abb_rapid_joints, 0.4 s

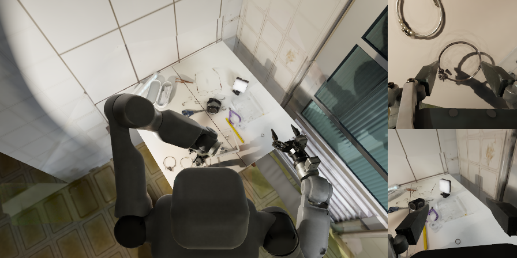R joints -97 64 73 134 40 -34 -24, 425 -331 214, 93 26 -25, 27 -96 -2, 88. L joints 119 88 -74 -113 121 -30 -32, 317 -4 29, 0 -1 -100, 79 -62 1, 65. Camera -39 25 1252, 39 2 -92, 3 -100 -1
T_ROB_R: MoveAbsJ [-97.1,64.3,72.6,133.7,39.8,-33.7,-24.3], vmax, fine, tool0;
T_ROB_R: g_MoveTo 88.2;
T_ROB_L: MoveAbsJ [118.5,87.5,-74.2,-113.3,121.3,-29.7,-31.9], vmax, fine, tool0;
T_ROB_L: g_MoveTo 65.0;

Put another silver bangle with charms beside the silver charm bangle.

T_ROB_L: MoveAbsJ [122.8,86.1,-75.6,-112.7,124.8,-32.5,-32.3], vmax, fine, tool0;
T_ROB_L: g_MoveTo 24.0;
